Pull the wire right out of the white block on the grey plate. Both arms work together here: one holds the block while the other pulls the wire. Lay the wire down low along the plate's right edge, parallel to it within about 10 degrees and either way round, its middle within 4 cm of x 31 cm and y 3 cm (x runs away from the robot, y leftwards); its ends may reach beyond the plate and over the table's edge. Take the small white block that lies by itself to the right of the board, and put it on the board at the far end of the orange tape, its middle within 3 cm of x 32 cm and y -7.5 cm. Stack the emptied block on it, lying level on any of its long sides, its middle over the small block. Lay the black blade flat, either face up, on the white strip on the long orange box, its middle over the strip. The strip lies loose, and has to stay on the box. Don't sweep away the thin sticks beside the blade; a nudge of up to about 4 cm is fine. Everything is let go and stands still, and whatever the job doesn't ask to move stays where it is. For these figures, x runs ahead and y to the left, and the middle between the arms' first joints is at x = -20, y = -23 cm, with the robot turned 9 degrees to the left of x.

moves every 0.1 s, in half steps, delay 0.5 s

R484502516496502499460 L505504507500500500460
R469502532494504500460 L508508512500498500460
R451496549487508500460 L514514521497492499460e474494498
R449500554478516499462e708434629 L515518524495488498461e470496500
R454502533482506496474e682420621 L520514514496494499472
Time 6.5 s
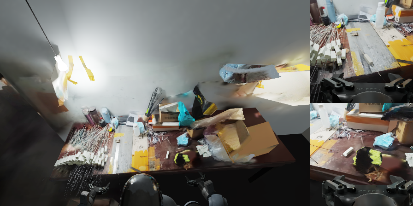C545 R564789350472560575594501535103e577741205 L400791339512559580599501484104e430755197

R453510529475510496485e662434668 L517510519496492499484
R448508539472514497500 L517516526493486498500e422478502
R463500534484508497500e575480656 L519506523497490499500e406462492
R466498542483508495500e548492661 L521520512492492501500e399458501
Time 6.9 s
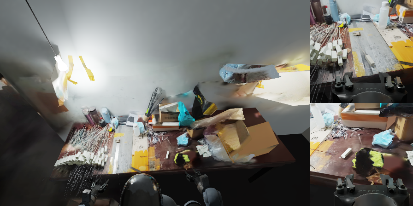C545 R559790358476564573596504527057e588743214 L400793342508560579599501489058e427755198

R461506545473516497500 L522522520493488498500
R471494544484510497500e500532635 L520516514496494499500
R462494549484512497500e473554634 L519512519496492499500e433494534
R461500554477518495500 L517516524493486498500e417502552
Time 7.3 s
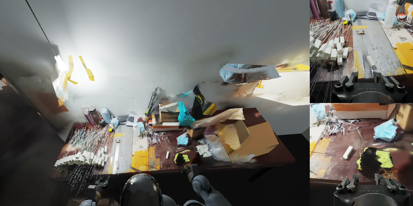C545 R550791365483576563598508518037e617734245 L403796346502563578600500497036e419754199

R463494545485510501500 L519512519496492499500
R467500545485510501500e477488612 L518512521496492499500
R463516545476516498500e494420654 L517518524493486498500e464532561
R481508543483512495500 L514510521497492499500
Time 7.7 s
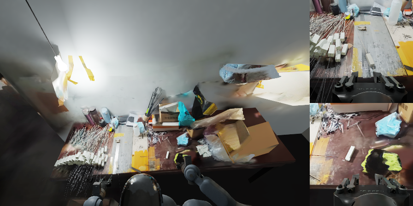C545 R544792371489585552599508508037e620738273 L406799349496566575600500505036e404751202

R490514546485514493500 L514512523497490499500
R468532541476518498500e462440611 L515520524494484500500e491544565
R479520537484514497500 L518512521496492499500e475522555
R489522536486514496500 L514510521496494499500
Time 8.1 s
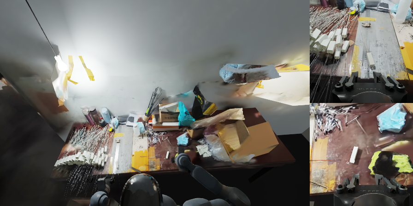C545 R534794378493592539600509497037e612745297 L408802353490569571599500515036e394753211

R481534526480514498500e461478558 L511514519496488499500
R483534529482514498500e460476556 L516512522497490497500e499530551
R497518522490508497500 L511508513e468500541
R496516514496504499500 L504504511499498503500
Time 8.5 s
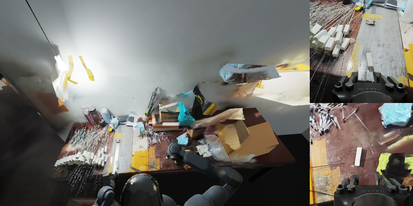C545 R529798385498597526599506486037e607733320 L411805358484572568597500523036e391760222

R493520511496504499500 L507508508
R491522510494504500500e486472526 L507506508e468490530
R492520507496504499500e490464525 L502506506500498500500e454478533
R501510515 L502504506
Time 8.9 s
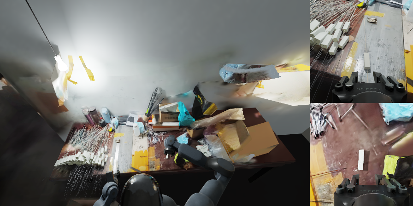C545 R525803390501599515597502478037e600728331 L413807361481574565596499529036e391765230

R496510508497502499500 L506504504
R498510505 L502504506e468484530
R498510505496502499500e492480513 L504504505497498499500e457478536
R498510505e493474515 L499502504
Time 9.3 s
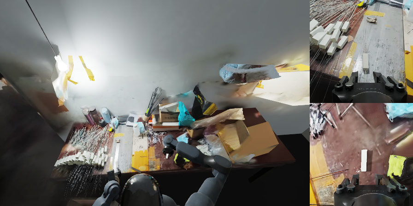C545 R523807392501599511597502475037e597727334 L414808363479574564595500531036e387764235

R499506509 L504502505
R499504504 Le482488515
Le483488512
hold
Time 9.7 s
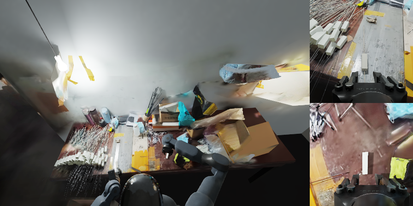C545 R522809393502600510597501474037e595725337 L415809364479574564595500532036e381762239

hold
hold
hold
hold
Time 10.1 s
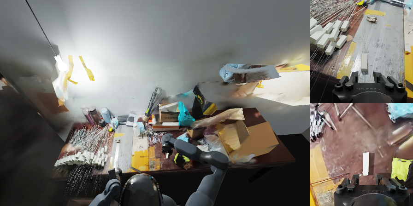C545 R522810394502600509596500474037e594722339 L415810364479575563595500532036e378760243

R502508506 L496508512
R505516513 L490516527
R507526519 L486526539e487498536
R508530518 L486530539e482494540
R507528514 L485526535
R508522510e494494506 L490522525
R505518507e496492506 L494518519
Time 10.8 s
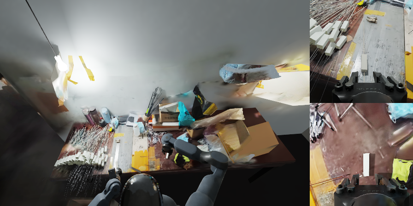C545 R522811395502600509596501473037e594722339 L415811366479575563595500532036e377759245

R505514507 L495516517e487492524
R501512504 L496514514e483486525
R503512501 L494510513
R502512499 L499510509
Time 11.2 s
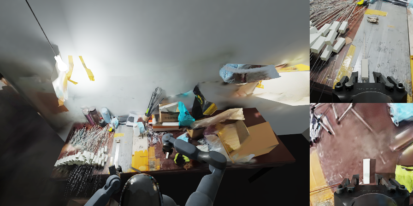C545 R523816398502600509596501473037e592723340 L412816373479574563595500532036e375759251

R503510501 L499508509
R503510501 L499508509
R503510501 L499508509e490492514
R500508500 L500508506e488488515
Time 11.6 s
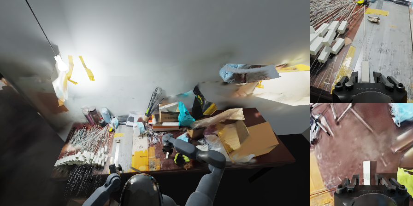C545 R523818400502600509596501473037e592723340 L411818376478574563595500532036e374759255

R499506498500500500464 L499504503500500500464
R501502497500500500464 L500502500500500500464
R502502499500500500476 L500500500500500500475
R502502499500500500487 L502500499500500500484
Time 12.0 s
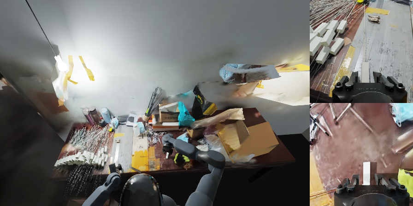C545 R523820400502600509596501473037e591723341 L410820378479575563595500532036e374759256

R502502499500500500487 L502500499500500500484
R502500499500500500487 L500500500500500500484
hold
hold
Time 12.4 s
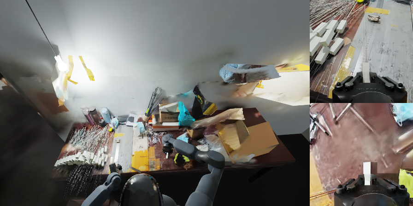C545 R523821400502600509596501473015e591724341 L410821378478574563595500532016e373758258

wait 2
R497480499 L502488499
R494458500 L501476497
R465450504500496500490 L506470485502504499490
R441456506500494500490 L508470474502506499490
R433466502501492502490 L512480466500508500490
R437478507503492501490 L513488464500512500490e467452480
R432490505500492500490 L514494455500518500490e459436474
R425496503500490500490 L515498450498520501490
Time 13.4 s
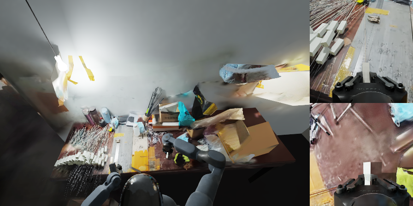C545 R523816400502600508596500473015e591723341 L410818378479574563595500532016e372756257

R430498505500492500490 L515498450500520500490
R430498505500492500490 L515496452500520500490
R430498505500490500490 L514500449498518501490
R432498505501490497490 L515498452500518500490
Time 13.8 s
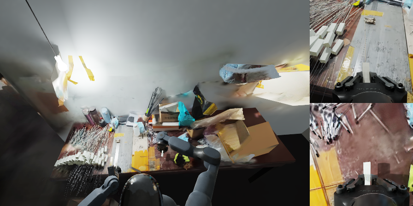C545 R510811400501600509598501479015e584722346 L412815371483574565597500525016e366748254

R432498505501492497490 L516498450499520498490
R430498505500490500490 L515498450500520500490
R432498507500490500490 L514498449500512500490e486442503
R431498507500492500490 L518502441e494462500
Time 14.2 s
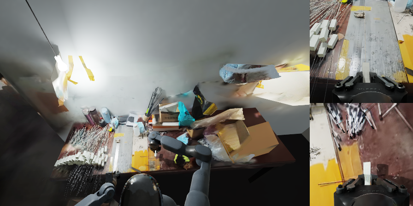C545 R494811400500600509599501486015e572723351 L415814361492574567599501511016e359733250

R428498506500492500490 L520500440
R430504505502492499490 L518500443
R436510505502492499490 L518500447
R446512504500494500490 L516502454
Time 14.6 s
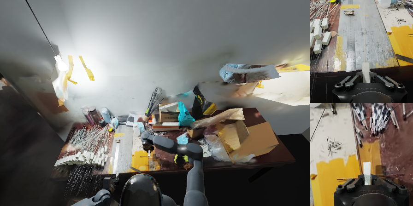C545 R480811401500600509600501493015e560723354 L418814352501574568600500498016e353717250

R460510506 L513500464
R476518504500498500490 L509500471
R486522503 L507500478
R492524501 L504502482
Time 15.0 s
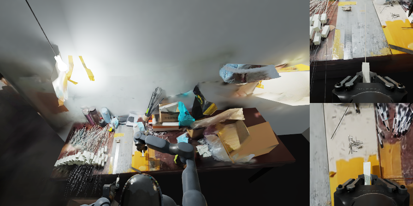C545 R466811401500600509600500500015e547724356 L421813341502574568600500497016e352710251

R490516501 L504500486
R492512501 L504500488
R494512500 L505500490
R494512500 L502500489
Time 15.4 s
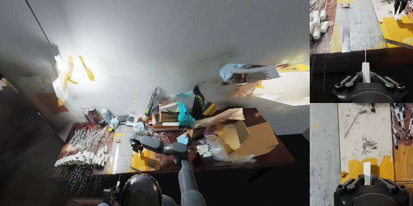C545 R459814402499600509600501503015e539725356 L423813335502574567600500497016e352708252

R494510500 L503500490
R494510500 L503500490
R494508500 L504500492
R496504499 L502500495
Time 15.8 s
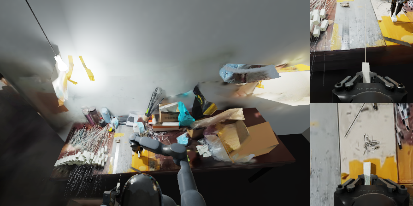C545 R457818402499600509600501503015e537726355 L423813332502574567600500497016e352707252

R497502499
R497502499
R497502499
hold
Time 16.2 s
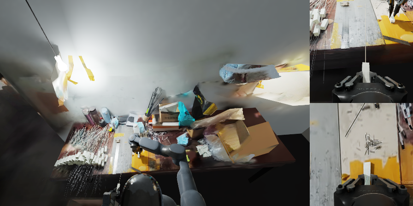C545 R457820402499600509600500502015e536727355 L424813331502574567600500497016e351707252

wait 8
R497502499500500500515
R497502499500500500515
R499502498500500500512
hold
hold
hold
hold
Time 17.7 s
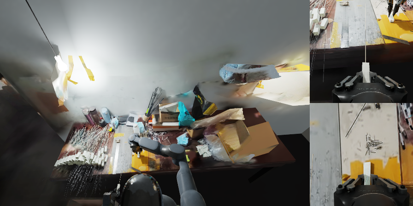C545 R456820402499600509600500503020e535727355 L424813330502574567600500497016e351707252

R499476498
R498456494
R481442469503500514500
R467444442505502526500
R464464426504502528500
R460482421504500528500
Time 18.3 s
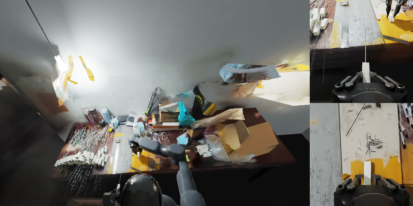C545 R456820401500600509600500502028e536727355 L424813330502574567600500497016e351707252

R469494435502498525500
R472496438504500524500e545540478
R468494433505502526500
R470498432502500523500
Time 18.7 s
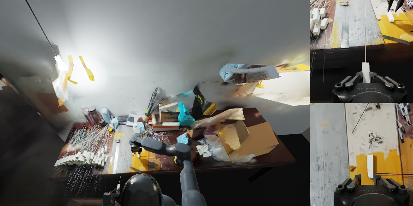C545 R453810395489599512599511500028e545726356 L424813330502574567600500497016e351707252

R469496436502500523500
R469496435503502527500
R474498437502502523500
R473498435502502523500
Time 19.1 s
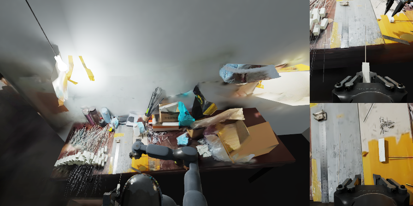C545 R447808383471594516596529499028e556732352 L424813330502574567600500497016e351707252

R468496433505502526500e527556457
R475502435503500522500e524554458
R468508437501502521500
R464510451501502521500
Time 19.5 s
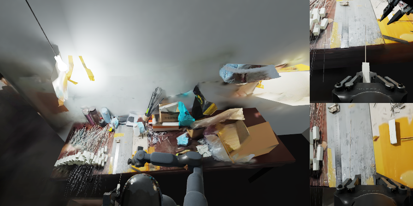C545 R440807372456588519589545498028e563740347 L424813330502574567600500497016e351707252

R467516448500500519500
R478510467500502513500
R483516481
R479516495
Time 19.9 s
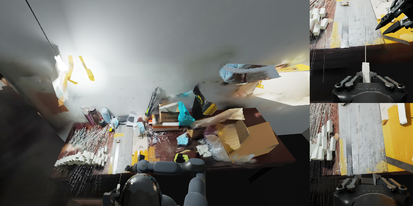C545 R434806361442578523580560498028e568748340 L424813330502574567600500497016e351707252

R480518498501500502500e483518489
R487516500e490518489
R489514498
R487510500
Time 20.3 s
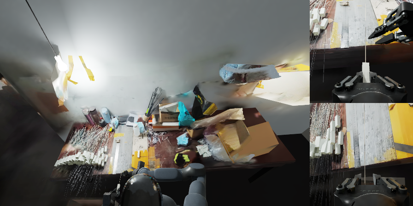C545 R429808353434571525573568498028e568754335 L424813330502574567600500497016e351707252

R489510500
R491510499
R490510497
R492508496
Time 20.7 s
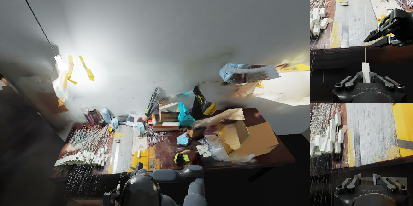C545 R425811353433570525572569498028e566757334 L424813330502574567600500497016e351707252

R497506497
R497504499
hold
hold
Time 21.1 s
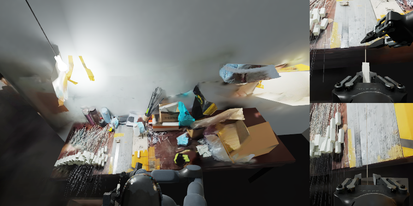C545 R423813353433570525572569498028e564758334 L424813330502574567600500497016e351707252

hold
hold
hold
R500500500501500502473
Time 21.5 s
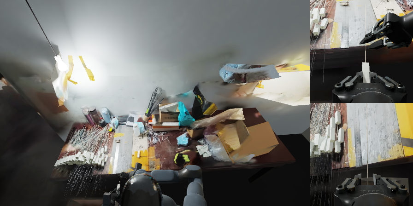C545 R423813353433570525572569498028e563758333 L424813330502574567600500497016e351707252

R500500500501500502473
R503502501500500500483
hold
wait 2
R503500522 L499500490
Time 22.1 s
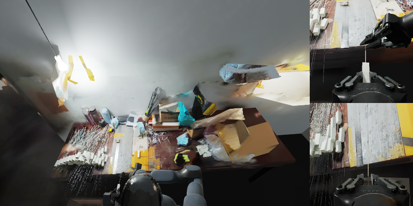C545 R422813353433570525572570498010e563758333 L424813330502574567600500497016e351707252

R502500544 L500500481
R505498568 L500504468
R505498575 L500504464
R507498574e497496503 L500504464
R505500575e494500502 L500504464
R502502573 L498504463
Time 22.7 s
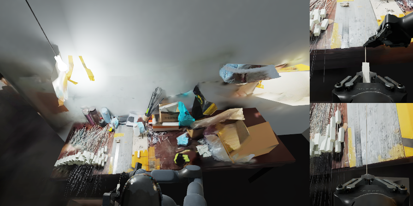C545 R423814355433570524572570499001e563758334 L424813330502574568600500497016e351706253

R504500573 L498504463
R505498575 L498504463
R503500577 L498504463
R505500575 L498504465
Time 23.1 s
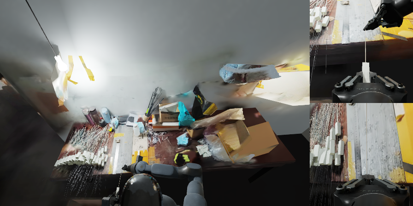C545 R423813368433570524572570499001e563756336 L424813324502574568600500497016e351703255

R505500575 L498504465
R503500575e478494510 L498504463
R505498575e475496509 L496506463
R507500574 L496506463
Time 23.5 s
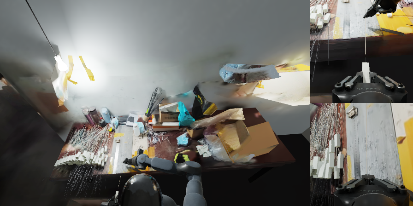C545 R424813382433570524572570499001e561754338 L423813317502574568600500497016e351701257

R503500569 L496504465
R505500562 L495504468
R503500546 L496504476
R502500537 L497504480
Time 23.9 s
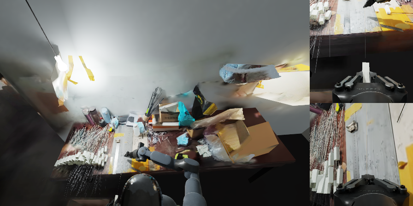C545 R425813396433570524572570499001e557751341 L423813311503574568600499497016e351701258

R500498530 L499504484
R498498526 L499504485
R499498522 L498504488
R499498515 L498502488
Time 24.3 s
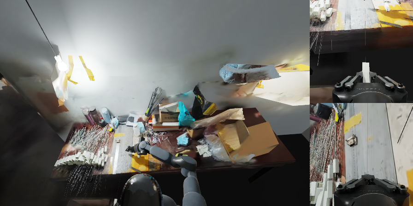C545 R425813408433570525572570499001e553749344 L423813305503574567600499497016e351700258

R498498513 L497502491
R498498511e496482512 L497502491
R498496511e496480514 L497502491
R501498515 L499504490
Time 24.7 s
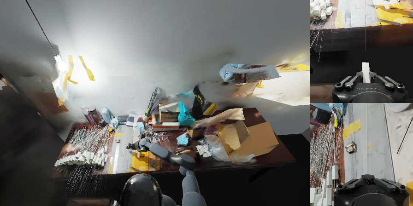C545 R426813414433570525572569498001e550747345 L423813303503574567600500497016e351701258

R500500511 L499504492
L498502494
L499502496
hold
